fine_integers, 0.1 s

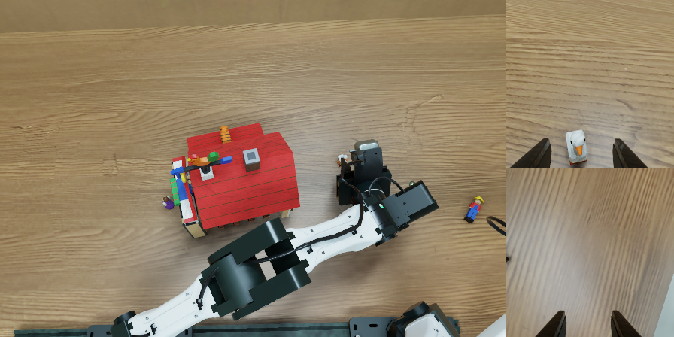R 102 -448 173, 13 -40 -91, -95 -32 0, 25. L 343 -182 71, 86 10 -49, 14 -99 5, 33. Camera 34 36 906, 34 -1 -94, -3 -100 0
10181,-44759,17252,23161,-16552,5053,2541,34343,-18181,7067,-26786,-2309,-15622,3297

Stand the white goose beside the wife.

10182,-44759,17252,23161,-16552,5053,2534,35815,-18660,6197,-26757,-1995,-15709,3362
